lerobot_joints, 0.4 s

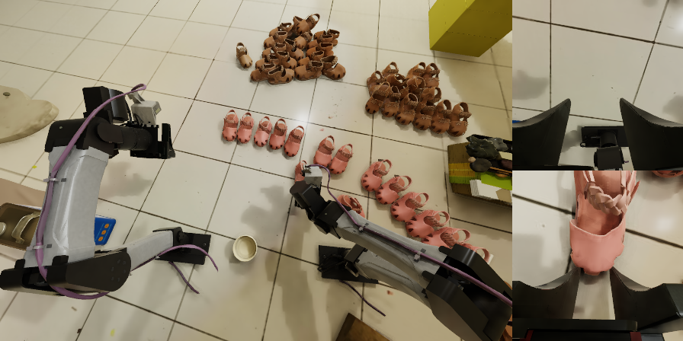R joints 49 78 30 -11 27 36, 222 -147 24, 64 4 -77, 9 -100 2, 41. L joints 10 78 82 -68 5 9, 278 350 229, 45 0 -89, -1 -100 0, 68. Camera 57 4 728, 34 7 -94, 9 -100 -4
{"right_j1.pos": 48.7, "right_j2.pos": 78.4, "right_j3.pos": 30.2, "right_j4.pos": -11.3, "right_j5.pos": 27.0, "right_j6.pos": 35.8, "right_grip.pos": 47, "left_j1.pos": 10.1, "left_j2.pos": 77.7, "left_j3.pos": 82.5, "left_j4.pos": -68.2, "left_j5.pos": 4.9, "left_j6.pos": 9.4, "left_grip.pos": 78}

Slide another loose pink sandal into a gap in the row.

{"right_j1.pos": 46.9, "right_j2.pos": 83.4, "right_j3.pos": 36.0, "right_j4.pos": -11.5, "right_j5.pos": 28.0, "right_j6.pos": 37.3, "right_grip.pos": 47, "left_j1.pos": 10.1, "left_j2.pos": 77.7, "left_j3.pos": 82.5, "left_j4.pos": -68.2, "left_j5.pos": 4.9, "left_j6.pos": 9.4, "left_grip.pos": 79}
